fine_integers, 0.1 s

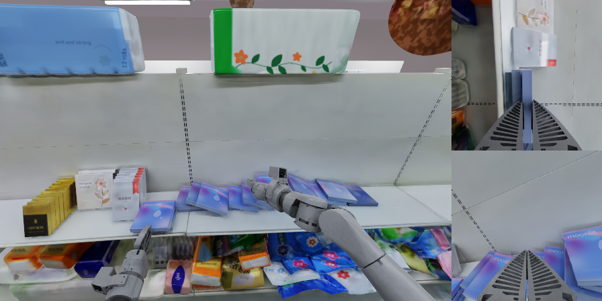R 529 -86 168, 86 36 -35, 23 -90 -36, 0. L 378 313 53, 100 5 -5, 5 -1 100, 15. Base. Camera -109 25 649, 89 -2 -46, -2 -100 0
52918,-8571,16841,-22751,-22,-14515,0,37795,31252,5311,12314,12814,12277,1524,0,0,0

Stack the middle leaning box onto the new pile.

52917,-8571,16842,-22747,-27,-14524,0,38865,31501,5230,12294,12813,12363,0,-14,1,-3
